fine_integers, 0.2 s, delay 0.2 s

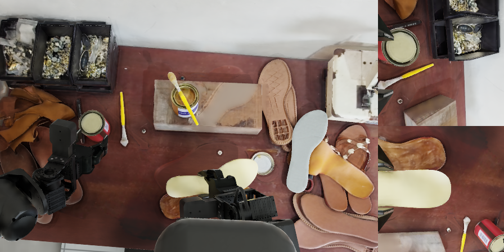R 251 4 109, 29 44 -85, 93 10 36, 50. L 350 297 127, 69 -16 -70, -16 -98 7, 65. Camera 153 36 1114, 24 2 -97, 7 -100 0
25134,430,10939,-18938,-22834,-8345,5006,35007,29671,12660,27814,-1848,11507,6487

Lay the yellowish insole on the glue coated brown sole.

21630,1267,4927,-20351,-20761,-3457,892,36817,32033,11872,29035,-1308,11135,6616
